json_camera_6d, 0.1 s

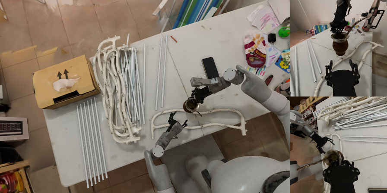R 251 17 1065, -62 42 67, -11 -88 46, 8. L 200 122 1115, 57 -65 50, 79 61 -11, 71. Camera 1231, 0 -19 -98
{"right": {"position": [0.251, 0.017, 1.065], "rotation": [-0.780, -0.206, -0.591, -0.111, -0.883, 0.455], "gripper": 0.008}, "left": {"position": [0.200, 0.122, 1.115], "rotation": [0.232, -0.460, -0.857, 0.787, 0.606, -0.112], "gripper": 0.071}}

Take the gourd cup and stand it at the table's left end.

{"right": {"position": [0.251, 0.017, 1.065], "rotation": [-0.780, -0.205, -0.592, -0.113, -0.884, 0.454], "gripper": 0.000}, "left": {"position": [0.204, 0.119, 1.117], "rotation": [0.231, -0.462, -0.856, 0.788, 0.605, -0.114], "gripper": 0.071}}
